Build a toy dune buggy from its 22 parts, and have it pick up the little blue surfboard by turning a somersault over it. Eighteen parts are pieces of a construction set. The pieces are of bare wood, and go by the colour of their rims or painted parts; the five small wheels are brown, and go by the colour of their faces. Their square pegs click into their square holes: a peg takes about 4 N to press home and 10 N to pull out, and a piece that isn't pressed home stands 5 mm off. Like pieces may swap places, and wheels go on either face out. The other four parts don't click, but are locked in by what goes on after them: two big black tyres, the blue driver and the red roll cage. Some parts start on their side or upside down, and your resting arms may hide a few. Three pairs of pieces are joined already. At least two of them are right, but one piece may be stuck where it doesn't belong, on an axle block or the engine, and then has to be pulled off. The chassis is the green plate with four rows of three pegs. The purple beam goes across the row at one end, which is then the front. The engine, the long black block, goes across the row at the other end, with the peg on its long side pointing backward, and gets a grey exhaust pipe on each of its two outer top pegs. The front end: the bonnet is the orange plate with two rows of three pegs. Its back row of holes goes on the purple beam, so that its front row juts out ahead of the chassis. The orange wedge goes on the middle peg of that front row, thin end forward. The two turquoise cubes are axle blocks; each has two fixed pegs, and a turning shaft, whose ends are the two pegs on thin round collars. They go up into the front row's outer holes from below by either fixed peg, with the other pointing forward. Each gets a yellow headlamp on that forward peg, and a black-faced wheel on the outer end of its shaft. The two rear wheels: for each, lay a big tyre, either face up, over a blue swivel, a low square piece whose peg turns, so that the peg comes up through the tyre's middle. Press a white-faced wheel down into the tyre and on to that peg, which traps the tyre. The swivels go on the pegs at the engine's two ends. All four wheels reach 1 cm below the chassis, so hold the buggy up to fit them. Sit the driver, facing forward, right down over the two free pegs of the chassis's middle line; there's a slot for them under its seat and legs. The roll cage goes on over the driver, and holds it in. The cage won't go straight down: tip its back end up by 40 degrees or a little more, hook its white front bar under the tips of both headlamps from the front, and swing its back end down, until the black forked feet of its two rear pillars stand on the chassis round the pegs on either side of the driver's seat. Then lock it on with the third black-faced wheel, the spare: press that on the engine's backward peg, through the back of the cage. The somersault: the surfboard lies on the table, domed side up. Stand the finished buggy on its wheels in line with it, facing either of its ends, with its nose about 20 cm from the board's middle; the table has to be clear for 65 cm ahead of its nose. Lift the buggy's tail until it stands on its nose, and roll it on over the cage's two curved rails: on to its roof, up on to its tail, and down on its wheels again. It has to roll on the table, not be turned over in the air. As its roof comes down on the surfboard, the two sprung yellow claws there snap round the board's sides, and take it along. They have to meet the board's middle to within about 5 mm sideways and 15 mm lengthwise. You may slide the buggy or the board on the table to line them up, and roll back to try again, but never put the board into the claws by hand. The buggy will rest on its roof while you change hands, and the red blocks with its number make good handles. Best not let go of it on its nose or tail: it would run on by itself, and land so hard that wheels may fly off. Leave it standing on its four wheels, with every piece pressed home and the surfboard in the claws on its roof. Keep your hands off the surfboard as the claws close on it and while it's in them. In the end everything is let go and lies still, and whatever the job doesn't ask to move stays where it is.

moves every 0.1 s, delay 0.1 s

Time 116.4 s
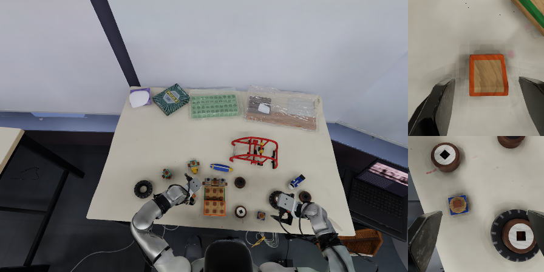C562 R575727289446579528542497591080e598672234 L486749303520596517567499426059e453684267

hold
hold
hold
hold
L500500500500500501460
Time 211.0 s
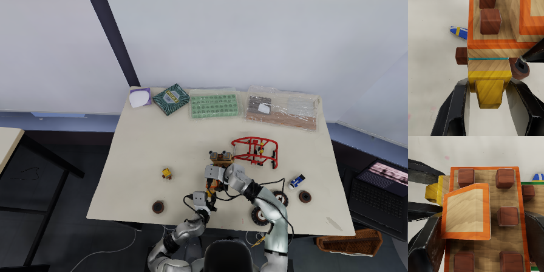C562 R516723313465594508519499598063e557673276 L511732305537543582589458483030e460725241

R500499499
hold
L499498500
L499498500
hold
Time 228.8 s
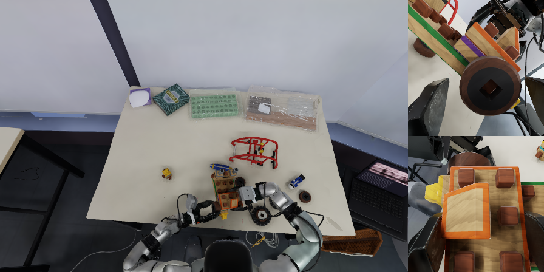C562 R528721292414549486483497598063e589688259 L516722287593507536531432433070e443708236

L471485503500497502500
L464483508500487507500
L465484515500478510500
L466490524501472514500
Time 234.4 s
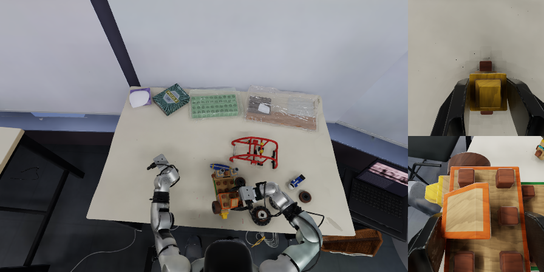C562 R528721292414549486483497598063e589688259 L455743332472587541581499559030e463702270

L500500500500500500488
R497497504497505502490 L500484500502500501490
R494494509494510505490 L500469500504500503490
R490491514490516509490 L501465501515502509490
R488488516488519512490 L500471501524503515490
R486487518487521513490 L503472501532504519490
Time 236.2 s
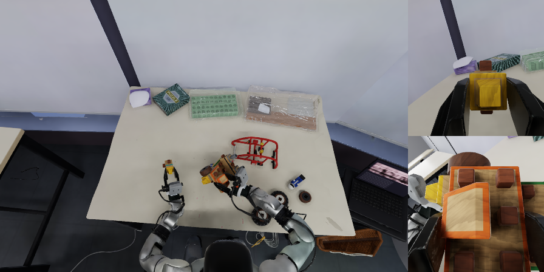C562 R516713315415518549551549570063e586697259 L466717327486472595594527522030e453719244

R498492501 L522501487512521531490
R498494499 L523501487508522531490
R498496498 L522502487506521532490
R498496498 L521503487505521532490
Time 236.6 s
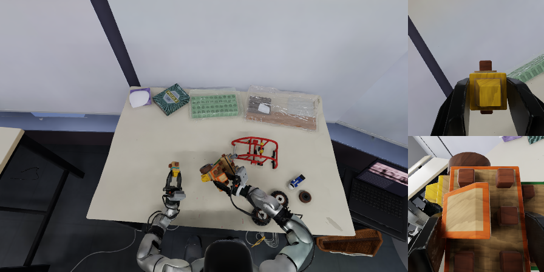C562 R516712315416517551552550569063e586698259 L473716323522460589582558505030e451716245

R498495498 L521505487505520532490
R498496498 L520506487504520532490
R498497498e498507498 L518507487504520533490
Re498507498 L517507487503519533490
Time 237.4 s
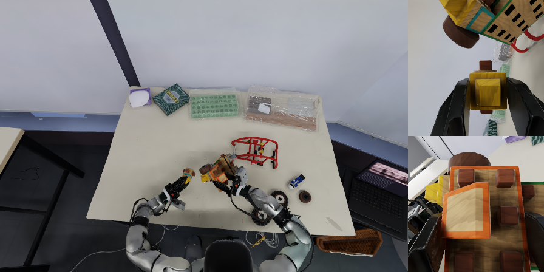C562 R515710315415515550550551570063e585700258 L488717314581494558514598490030e445703250

L516505489498514534490e494480501
L515506489498513534490e496482502
L514503489499513534490
L513500490500513534490
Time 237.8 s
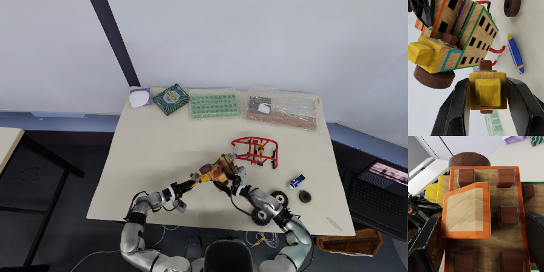C562 R516710315415515551551550570063e585700258 L494718310586526543476597490030e443696252

Re497506499 L514502489498513533490
Re497506499 L511503490497511528490
L508503491497509523490
L508503492497505515490
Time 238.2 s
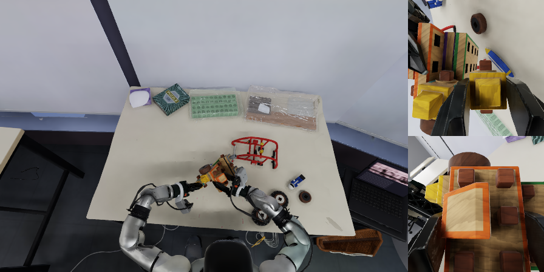C562 R515711315415515550550551570063e585702258 L499718306575560529437578500030e444689256

L509501492498503509490
L508497497498500504490
L507493500
L504493503
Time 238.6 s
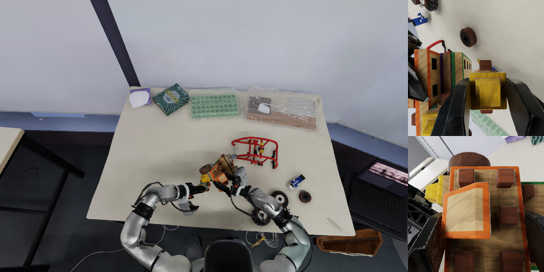C562 R515711315415515550550551570063e585702258 L502719303570567525430572502030e445688258

L502496502
L500497503
L499497503
L499497503
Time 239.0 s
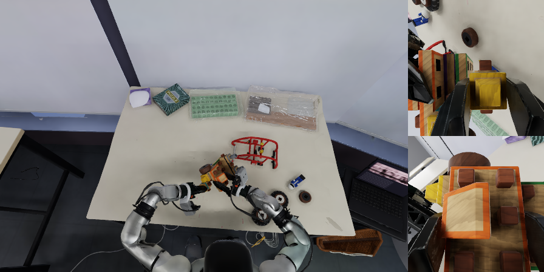C562 R515710315415515550550550570063e585702258 L503718303569568525430571502030e445688258

L499497503
L499497503
L500497502
L500499501
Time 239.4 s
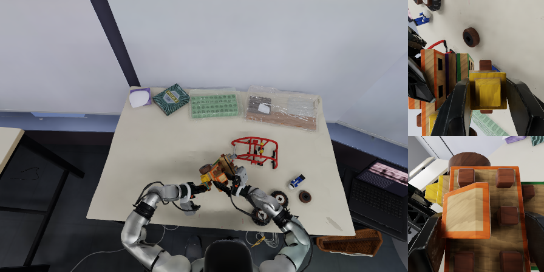C562 R515710315415515550550550570063e585702258 L503717303570567525431572501030e445688258

hold
hold
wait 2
L506501496
L511502493499499501490
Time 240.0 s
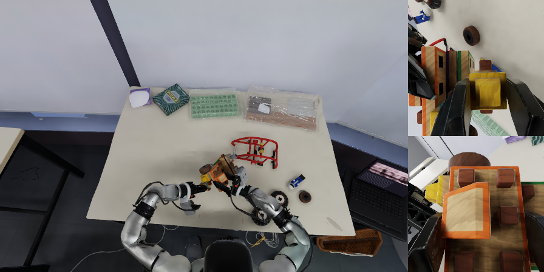C562 R515711315415515550550551570063e585702258 L503717304570567526431572500030e445688258

L515503490
L513502492498499502490
L510503493
L509503493
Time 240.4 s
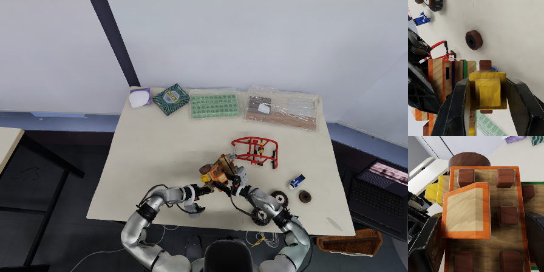C562 R515711315415515550550551570063e585702258 L508718301568568526430571498030e445688258

L509502494499500501490
L506502495
L505500497
L506496498
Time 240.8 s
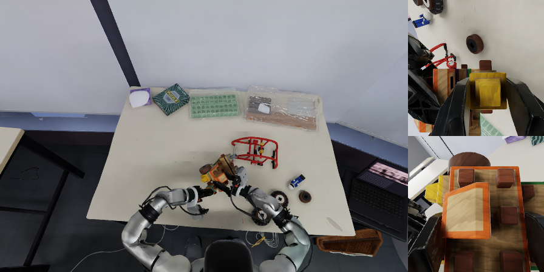C562 R515711315415515550550551570063e585702258 L510718300568569526430571497030e445688259

L505497499
L503499498
L501501499
hold
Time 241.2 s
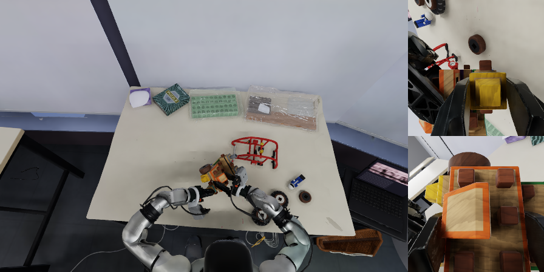C562 R515711315415515550550551570063e585702258 L511717300568569526430571497030e446688259

hold
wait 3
L502499499
L504499499
L504498499
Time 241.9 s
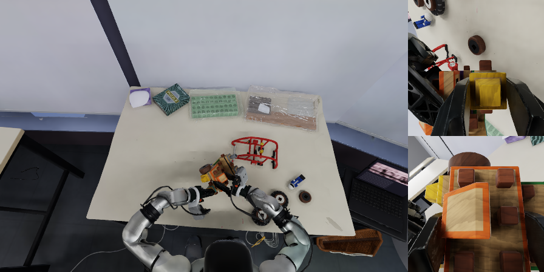C562 R515711315415515550550551570063e585702258 L511717300568569525429570498030e446688259

L503498499
L502498500
L502498500
L502497500
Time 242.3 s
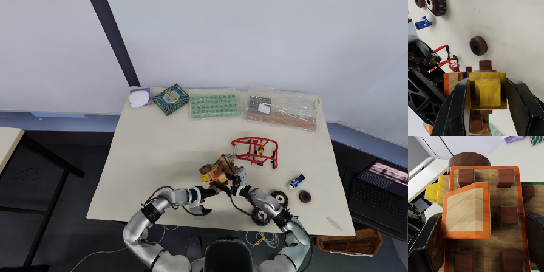C562 R516711315415515551551551570063e585702258 L512717299568569525429570498030e446688260

L502497500
L503497500
L503497500
L502498500
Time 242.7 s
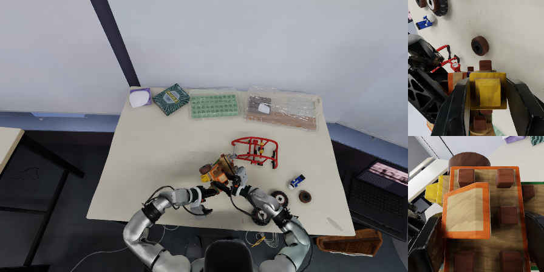C562 R515711315415515550551551570063e585702258 L513716299568569525429570498030e447688260

hold
hold
hold
R499502499499499499490 L506494500501500498490
R498505497 L511489499501501497490
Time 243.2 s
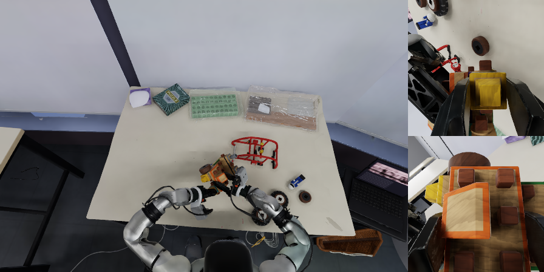C562 R515711315415515551551551570063e585702258 L513716299567570525429570497030e447688261

R497507496498498498490 L513486498502502495490
R496509494497498497490 L514484497502503492490
R496512492496497497490 L515483497503504491490
R495514491496497497490 L517480496503505490490
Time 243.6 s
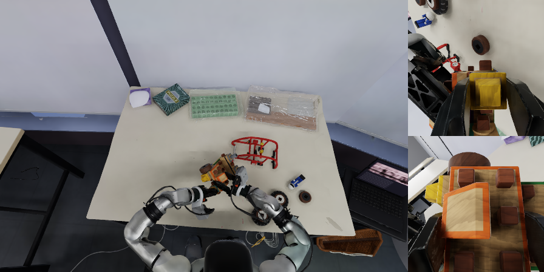C562 R516710315415515551551550570063e585701258 L514715300566570526428570496030e447688261

R495513491496497497490 L516481497503505490490
R495513491496497497490 L516481497503505490490
R496511493497497498490 L512485497503504492490
R496509494497498498490 L509489498502503494490
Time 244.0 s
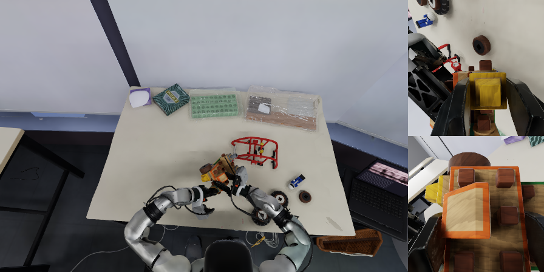C562 R516710315415515551551550570063e585701258 L514715300567570526429570496030e447688261

R497507495498498499490 L508491498502503495490
R497505497 L506493499502502496490
R498504498499499499490 L504495499502501498490
R498502499e497506499 L502497500501501499490
R499501499500500500490e497506499 L501499500
L502498500
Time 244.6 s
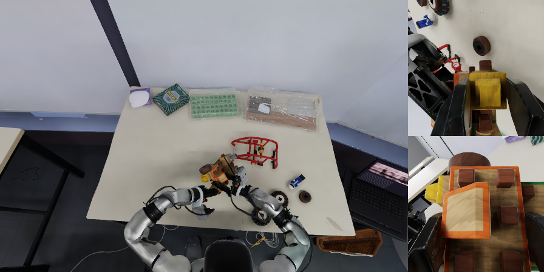C562 R515711315415516550551551570063e585702258 L514715299567570525428570496030e447688261

L502497500
L503497501
R499501499 L503496500
R499501499 L503496500
R499501499 L503496500
R499501499 L503496500
R499501499 L503497500
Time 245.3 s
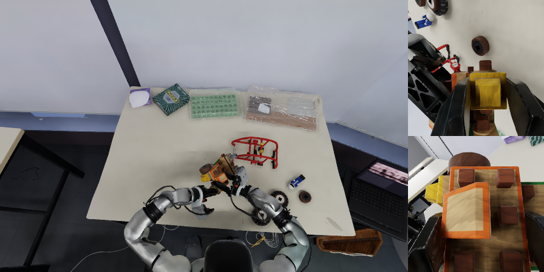C562 R516710315415515551551550570063e584703257 L514715300567570525428570496030e447688261

L502497500
L502498500
hold
hold
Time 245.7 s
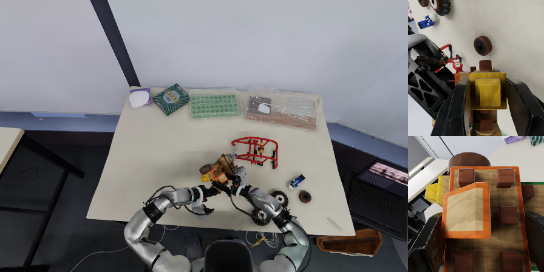C562 R516710315415515551551550570063e584703257 L514715300568569525429571497030e447688261

L501499500500500500515
L501499500500500500515
L500499500500499501511
L498501501
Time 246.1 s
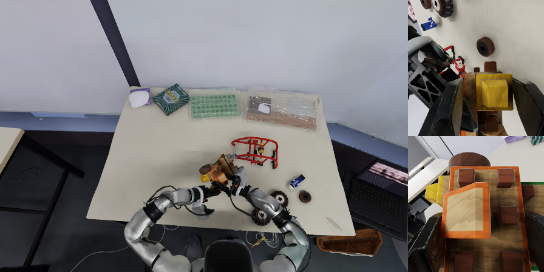C562 R515711315415515551551550570063e584703257 L515714299569568525430571499042e447688261

L498502501
L498502501
L487490497499498500500
L476478492498497499500
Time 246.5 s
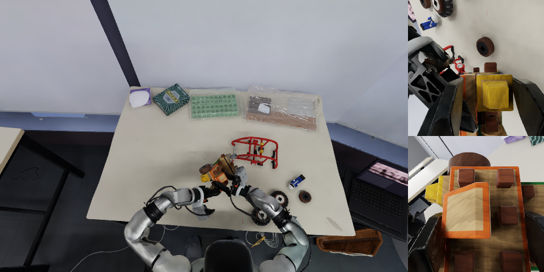C562 R515711315415515551551550570063e584703257 L515714299568568525430571498043e446687260

R496508493501498494490 L460479490494489494500
R492517487504497487490 L452488488488482490500
R487526477506495480490 L445501491485477486500
R485531473508494476490 L445504493485476485500
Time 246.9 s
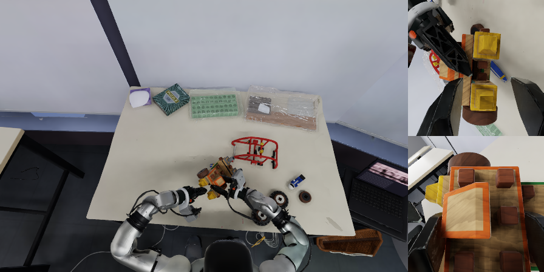C562 R512717310415526546553543573063e584703258 L497708297569565533439576476044e440679247

R484533471508493474490 L443508495485476484500
R483535471508492473490 L440509496484475484500
R483535470508492473490 L447509495486478486500
R484537470508493473490 L454508496488481489500
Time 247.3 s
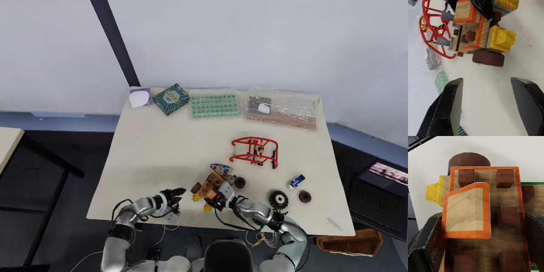C562 R506727300421545541555523580063e581703260 L481710297569560541461578451044e439673238

R489534478507494476490 L465507496491486493500
R493530485506495480490 L471507496492488495500
R500525495505499487490 L481506495494493498500
R502523500503501493490 L488506495495496500500
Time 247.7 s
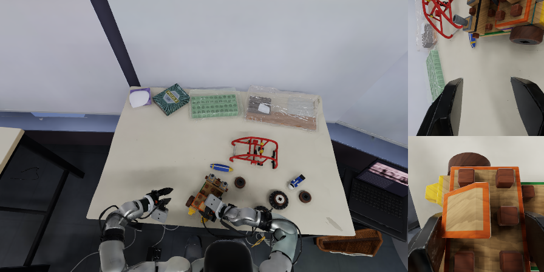C562 R501738291432563536549503587063e575704264 L470710297568556547479577439044e439671236

R504518505503502497490 L493507495496498501500
R502513505 L494508495496499502500
R501506504 L494508495496499502500
R501504504 L494508495496499502500
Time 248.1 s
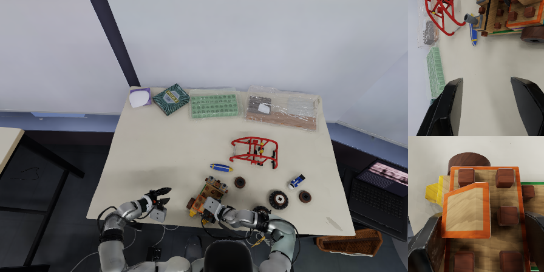C562 R501742291433564538550501587063e574706264 L469710297568556547480577439044e439671236

R502503503 L495506495497500502500
R502503503 L497503497
R502503502 L498502499
R502503502 L499502499
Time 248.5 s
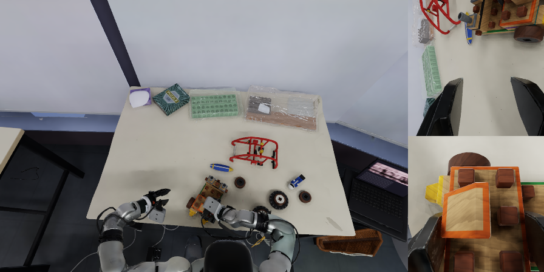C562 R501742292433564538550500587063e574706264 L468711296567558546479575437044e439671236

R502503502
R502503501
R502502501
R502502500
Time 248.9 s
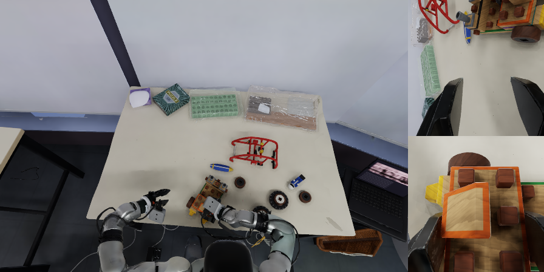C562 R501743292433563539550500586063e574706264 L468712296567558546479574437044e439671236

R502502500
R502502500
R502502500
R501502500
R501502500
R501502500
R501502500
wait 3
L501500500e500500500
L504501501500501500500e500502501
L507502502499503500500e499504503
L511503503499505501500e498507505
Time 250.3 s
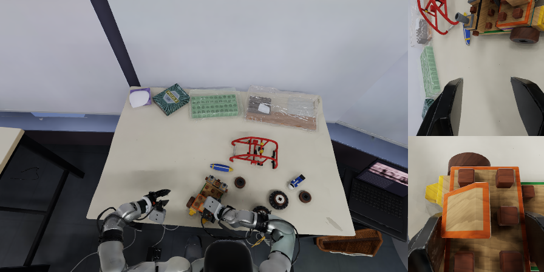C562 R501743292433563539551500586063e574706264 L469712296568558545478575437044e439672236

L514505502498507501500e498510507
L515504503499507502500e497512507
L516505502499508502500e497515506
L515502503500507501500e497518505
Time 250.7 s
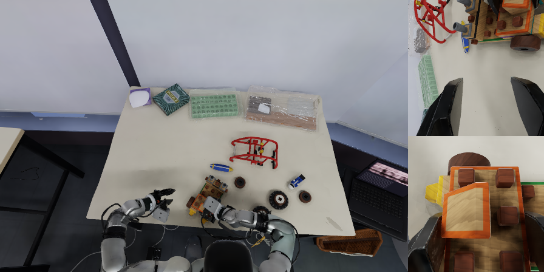C562 R501743292433563539551500586063e574706264 L473714296570559539474573437044e439675238

L514497505502506500500e497520503
L511490507505505500500e497520501
L507489506505503501500e498520499
L502491505504501501500e498520497
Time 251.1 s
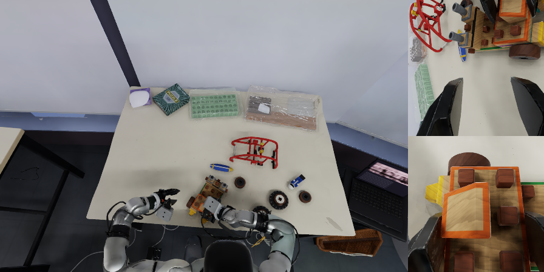C562 R501743292433563539551500586063e574706264 L477716297573559535471573438044e438682239

L497490504504499501500e499519495
L492490503503497500500e499518493
L488492500502495500500e500518491
L486492500502494501500e500516490
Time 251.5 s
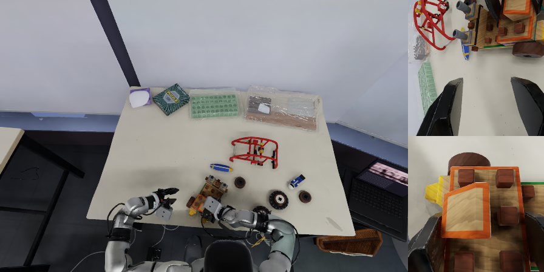C562 R501743292433563539551500586063e574706264 L475714297572558538473574438044e437688237

L484492499502493501500e500514489
L484492498502494501500e501511490
L485494497501494501500e501510491
L488495497501496501500e501507493
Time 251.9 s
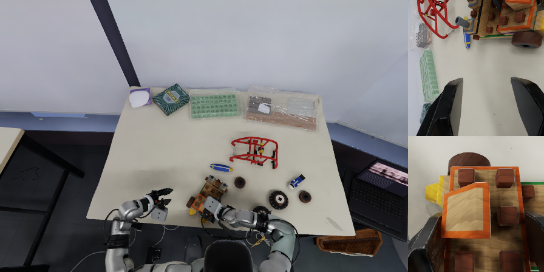C562 R501743292433563539551500586063e574706264 L470713297569558544479574436044e437693233

L492497498501497501500e501505495
L497498499e500502498
hold
hold
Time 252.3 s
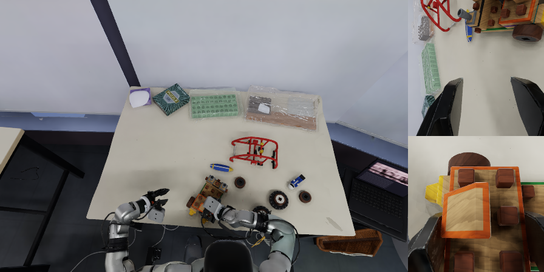C562 R501743292433563540551500586063e574706264 L467712296567557547481575436044e437694231

hold
hold
hold
hold
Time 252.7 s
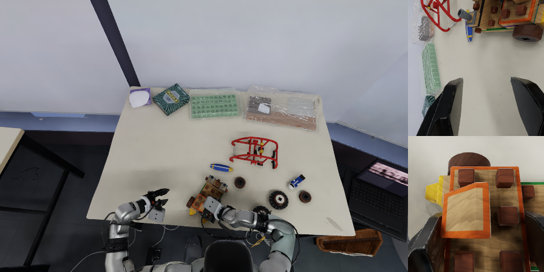C562 R501743292433563540551500586063e574706264 L467712296567558547481575436044e437694231

hold
hold
R500501499499500500519 L511505498493501506537
R500501499499500500519 L523511497487501511537
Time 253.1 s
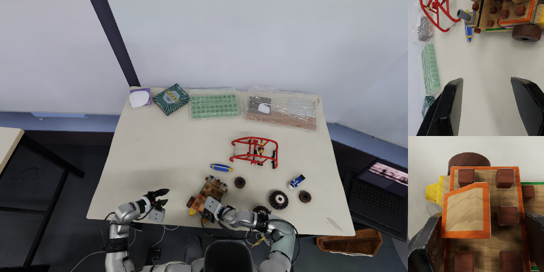C562 R502743292434564539551499586065e574706264 L468712296566559546480574436051e437693232

R505482496500500501513 L537518496481502518523
R511466493 L543521497478501520505
R529462492 L545525495475500521500
R541467491499498504500 L544535490470498521500
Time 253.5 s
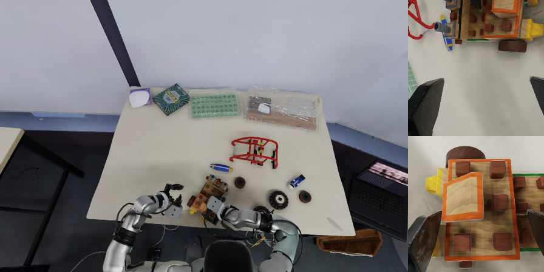C562 R508738292437566541552498585080e580701261 L484713297552579531461555426080e440686243

R554478495500498503500 L540545485466498525500
R553482495500497505500 L536540487469498528500
R554484499502497504500 L525533490475497525500
R555484502503497504500 L518527494480497521500e537489539
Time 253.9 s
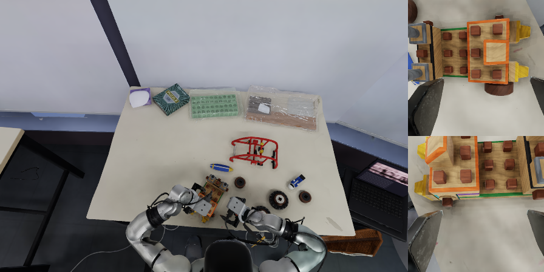C562 R531735289438568539554501584080e594690248 L502724291528596499447515417080e450691264

R555483503504496504500 L506524498487496515500
R557484505505497504500 L504523498491498509500
R558484506505497504500 L500515500496498504500
R559485507505498503500 L501505503e502490503
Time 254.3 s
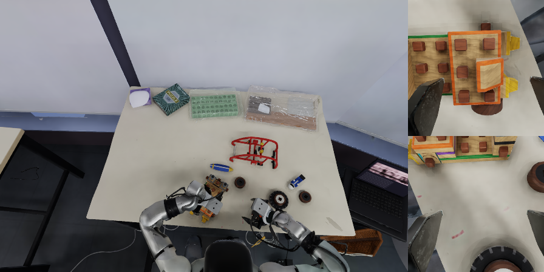C562 R550733287436566538553503585080e599679236 L503731290515598487448497414080e458689271

R552487507504498502500 L501500505e500485502
R546490506504499501500 L501500503
R535493504 L501501503
R528494503 L501499504
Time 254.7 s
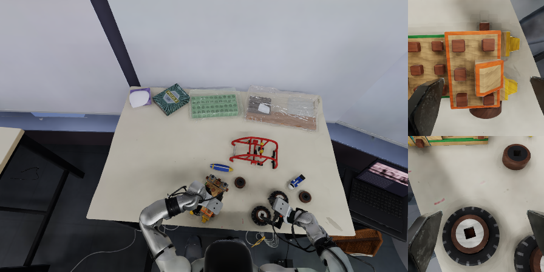C562 R569730288434564538551501586080e599674233 L503732289514598486449495414080e458686272

R516494503 L501498505e500490501
R508495502 L501498503e500490501
R503496502
R502496502
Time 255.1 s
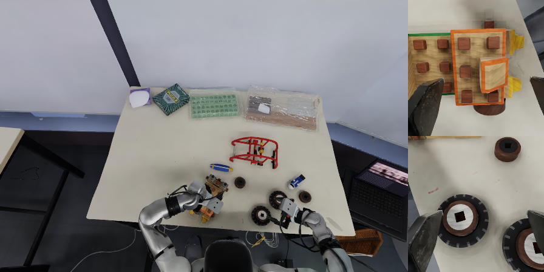C562 R573730288434564539551500586080e599674232 L503732291514598489449497414080e459685272

R502496502
R501496502
R501496502
R501498501
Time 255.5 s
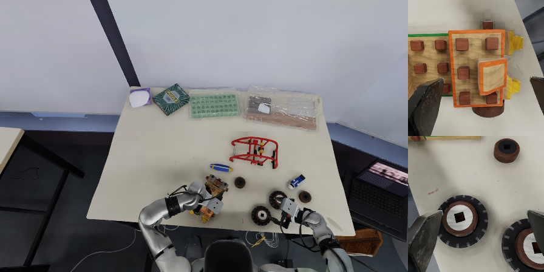C562 R573729288433563539551501586080e599674232 L503732290514598488449497414080e458685272

hold
hold
hold
L500506503505500507500
L501513505509500513500
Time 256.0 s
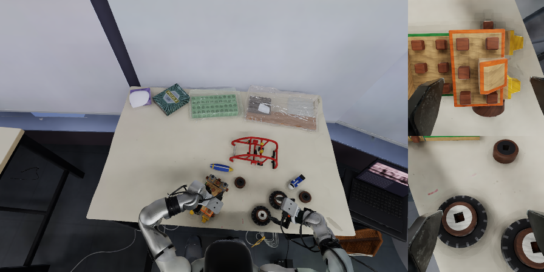C562 R573729288433563540551500586080e599674232 L503732291513599489449497414080e460684273

L500519507512500518500
L498520506512500518500
L497514505509499514500e519493509
L497511503506499507500e511493505
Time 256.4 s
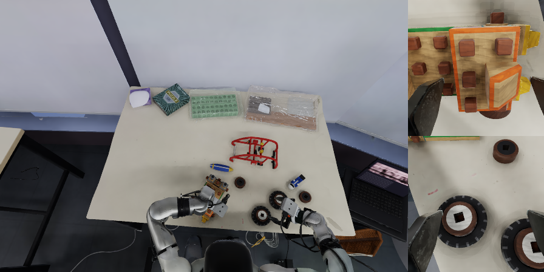C562 R573729288433563540551500586080e599674232 L504738293494600503448500414080e466684276

L496511500502499503500
L498513497
L499511499
L500511499
